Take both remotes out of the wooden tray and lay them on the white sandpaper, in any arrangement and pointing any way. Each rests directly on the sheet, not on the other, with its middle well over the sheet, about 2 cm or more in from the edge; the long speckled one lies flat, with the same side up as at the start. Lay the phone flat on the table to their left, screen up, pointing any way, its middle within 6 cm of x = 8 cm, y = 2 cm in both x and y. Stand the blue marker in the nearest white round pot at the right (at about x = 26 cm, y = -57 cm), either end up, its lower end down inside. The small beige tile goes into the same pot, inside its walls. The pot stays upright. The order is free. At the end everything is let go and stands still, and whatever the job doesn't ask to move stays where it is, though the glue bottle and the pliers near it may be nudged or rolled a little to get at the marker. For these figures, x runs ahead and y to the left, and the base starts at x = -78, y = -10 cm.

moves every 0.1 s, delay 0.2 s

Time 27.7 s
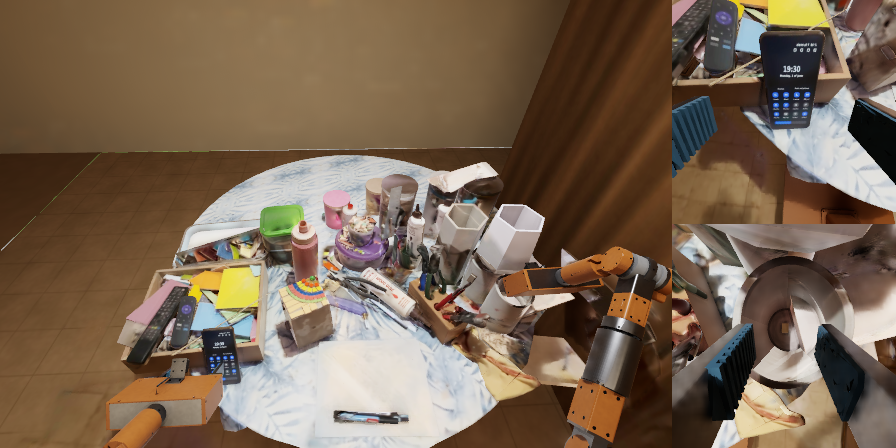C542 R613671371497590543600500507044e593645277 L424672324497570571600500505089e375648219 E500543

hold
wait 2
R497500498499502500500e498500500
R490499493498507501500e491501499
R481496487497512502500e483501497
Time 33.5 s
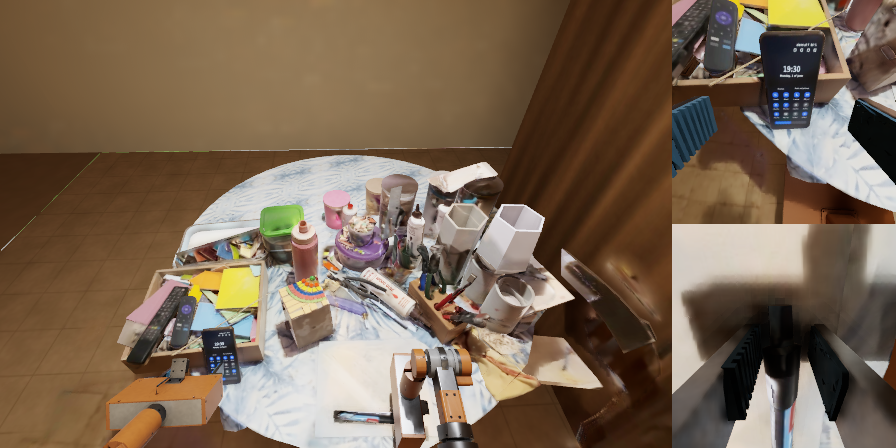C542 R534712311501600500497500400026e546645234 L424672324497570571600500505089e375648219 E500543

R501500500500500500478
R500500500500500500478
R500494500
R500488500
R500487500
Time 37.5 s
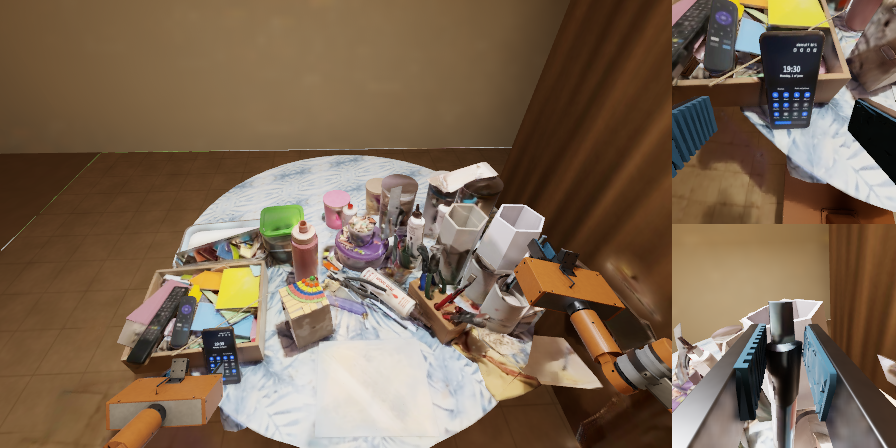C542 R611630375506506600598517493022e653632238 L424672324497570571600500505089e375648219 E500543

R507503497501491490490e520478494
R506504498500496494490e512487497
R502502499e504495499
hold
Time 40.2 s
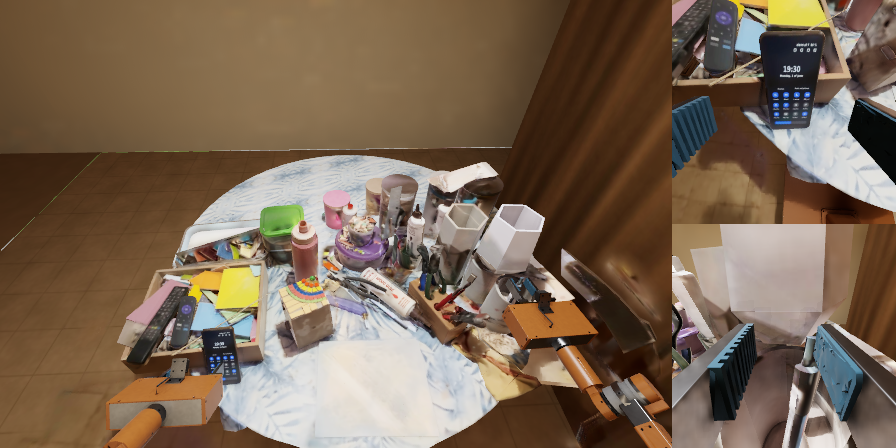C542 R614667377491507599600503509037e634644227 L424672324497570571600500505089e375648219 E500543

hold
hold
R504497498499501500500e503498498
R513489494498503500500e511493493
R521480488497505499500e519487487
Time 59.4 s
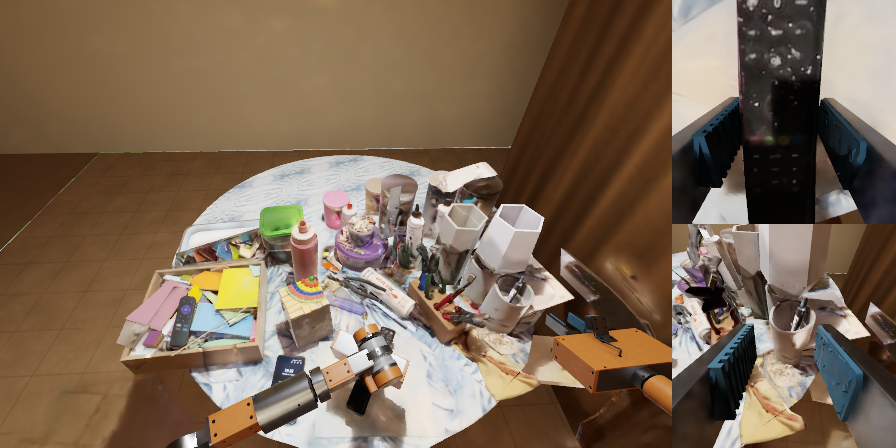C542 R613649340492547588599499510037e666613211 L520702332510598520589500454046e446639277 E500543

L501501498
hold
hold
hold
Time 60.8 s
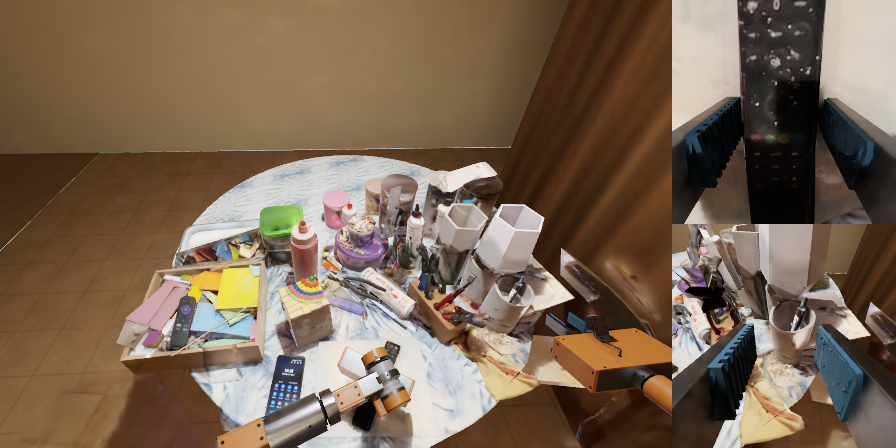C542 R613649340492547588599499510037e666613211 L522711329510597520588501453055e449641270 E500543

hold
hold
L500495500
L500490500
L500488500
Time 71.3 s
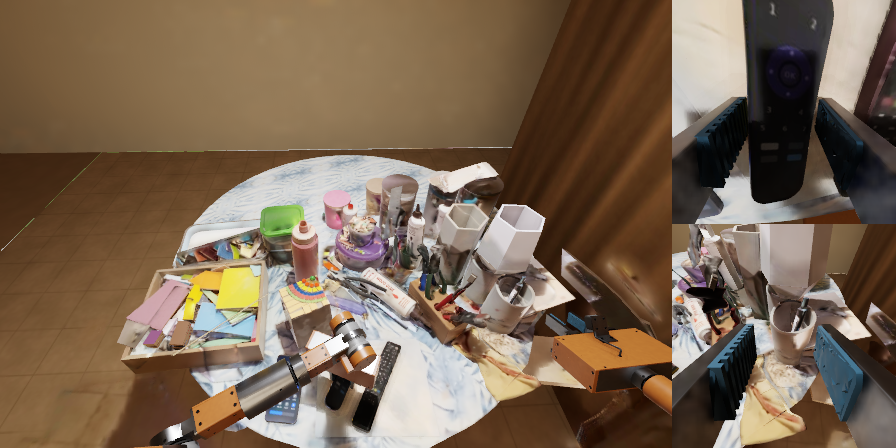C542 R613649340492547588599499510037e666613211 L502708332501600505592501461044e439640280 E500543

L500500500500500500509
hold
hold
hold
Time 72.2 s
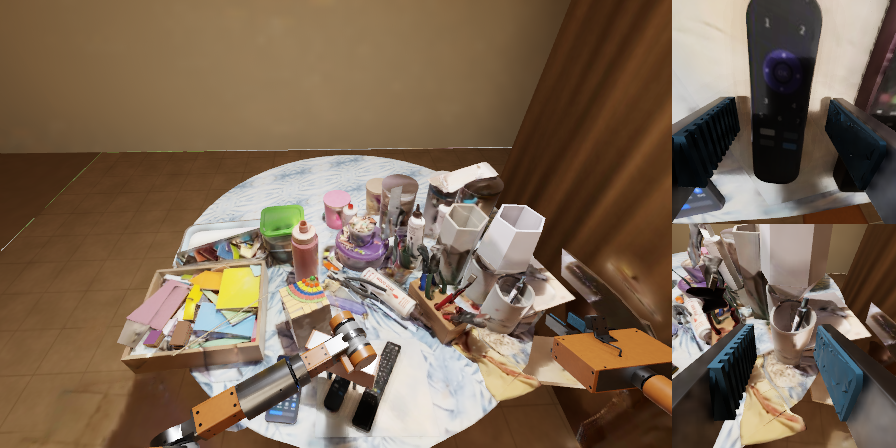C542 R613649340492547588599499510037e666613211 L501706332501600505592501461059e439641280 E500543

L498489498500500500525
L499493499500500500515
L500498500
hold
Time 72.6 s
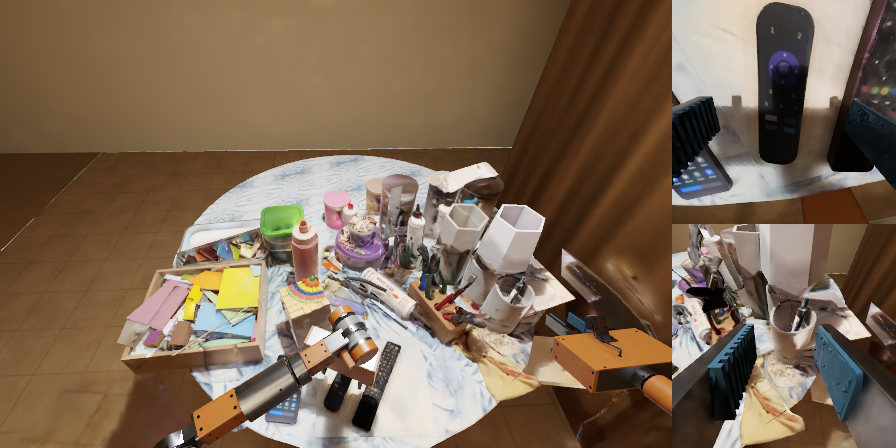C542 R613649340492547588599499510037e666613211 L501701331501600505592501462086e441641278 E500543

hold
L499499500501501500500e498502498
L497495498503502499500e494506492
L494489495506503497500e489511485
L489485491508504497500e484516477
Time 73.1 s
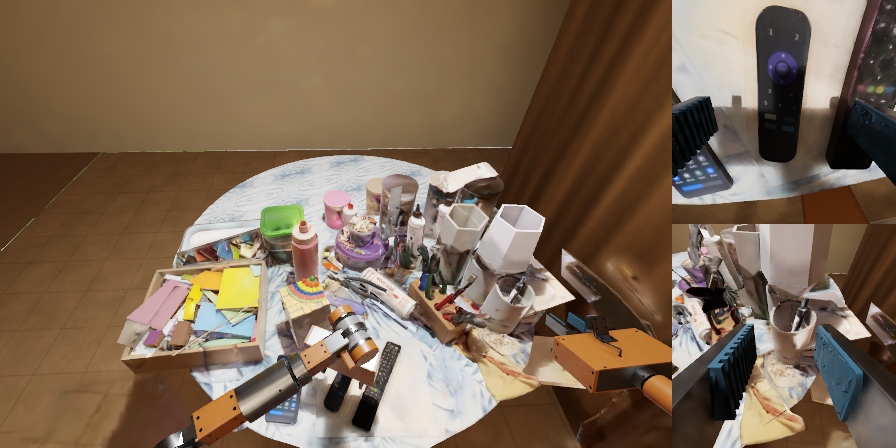C542 R613649340492547588599499510037e666613211 L501700331502600506592501461088e440642277 E500543

L485480487509504497500e482517472
L482476483510504496500e479518468
L479474480510504495500e477517465
L477473478509503495500e478515464
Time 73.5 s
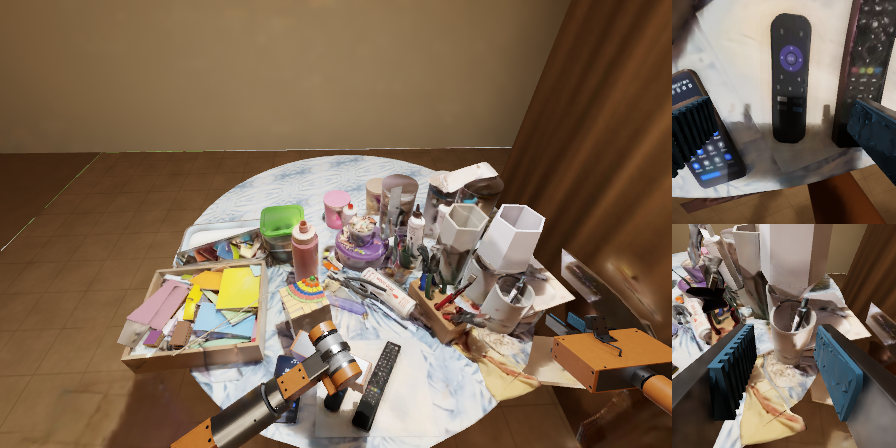C542 R613649340492547588599499510037e666613211 L496692327507598519590502456088e434647268 E500543

L476474478507502495500e480512466
L477477480505501495500e482509471
L481482484504500496500e486506477
L488490490503500498500e491503486
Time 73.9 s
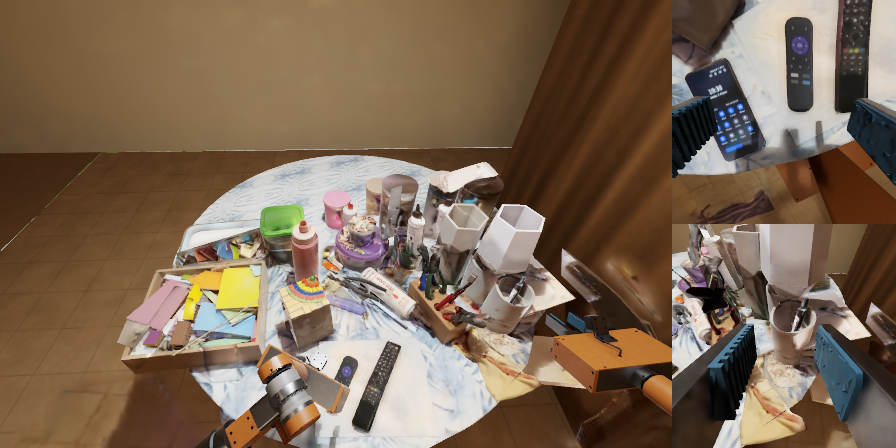C542 R613649340492547588599499510037e666613211 L487680319515594530588501453088e426653255 E500543

L495497495e496501494
L499499499
hold
hold
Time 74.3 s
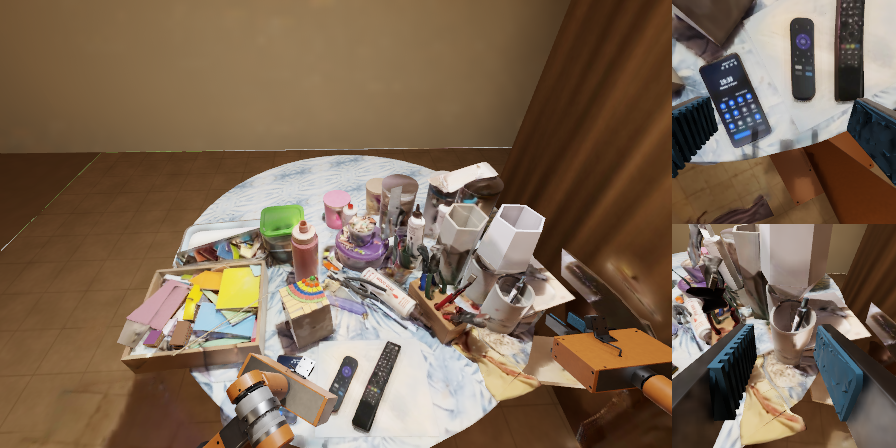C542 R613649340492547588599499510037e666613211 L483677316518592533588500453088e422654249 E500543

hold
hold
hold
hold
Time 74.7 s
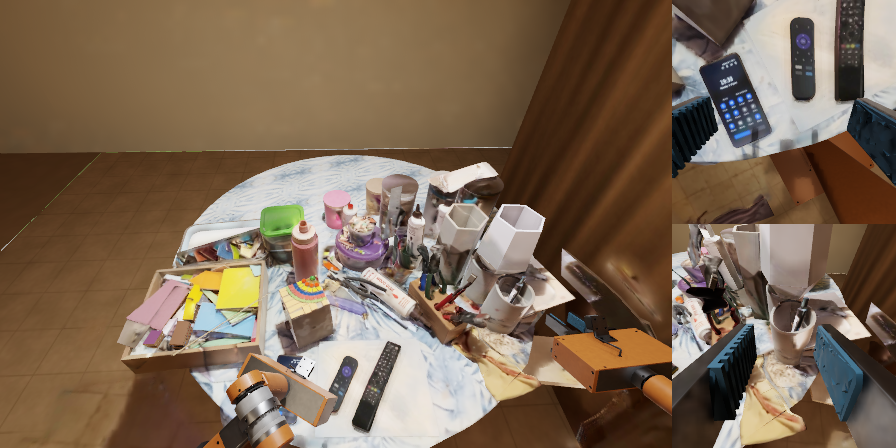C542 R613649340492547588599499510037e666613211 L483677316518592533588500453088e422654249 E500543

hold
hold
hold
hold
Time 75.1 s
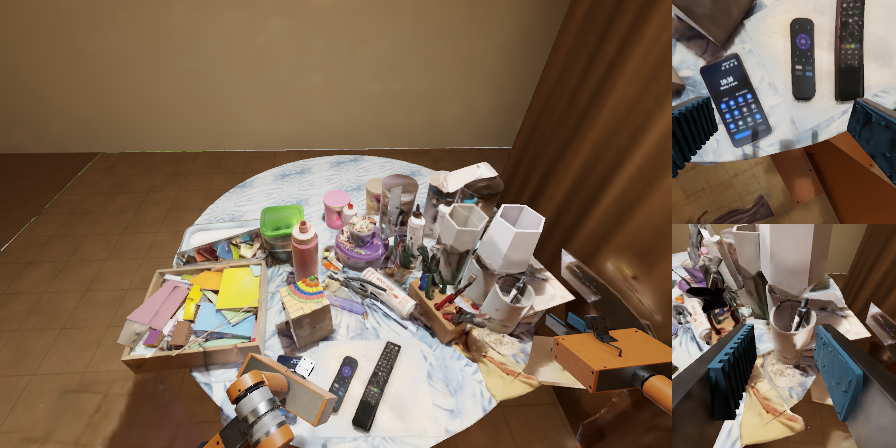C542 R613649340492547588599499510037e666613211 L483677316518592534588500453088e422654249 E500543

hold
hold
hold
hold
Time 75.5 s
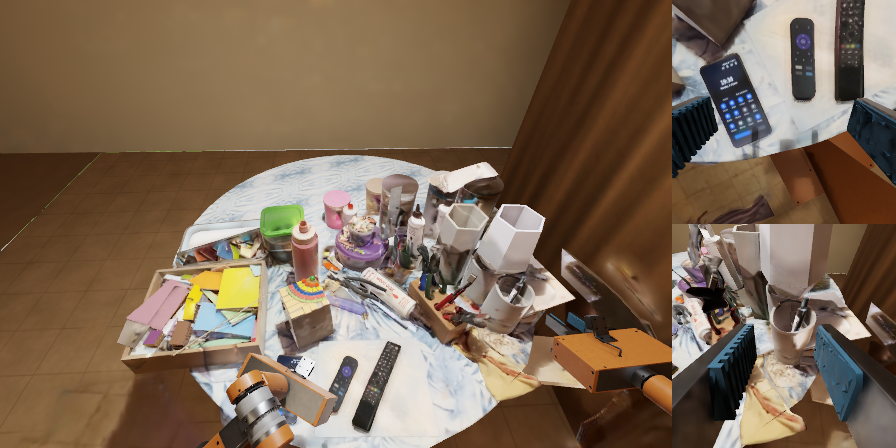C542 R613649340492547588599499510037e666613211 L483676316518592534588500453088e422654249 E500543

done
